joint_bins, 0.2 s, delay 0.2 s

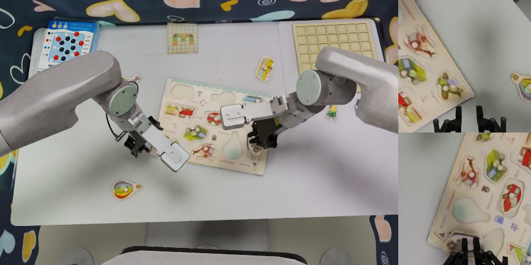R joints 89 46 -113 -103 39 28 45, 344 -106 74, -9 36 -93, 98 18 -3, 8. L joints -80 48 97 -107 -4 18 -75, 328 142 74, -12 -13 -98, -76 64 1, 22. Camera 135 13 839, 28 1 -96, 1 -100 -1

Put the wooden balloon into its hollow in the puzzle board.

117 122 143 130 152 151 101 0 126 134 132 121 136 101 124 82
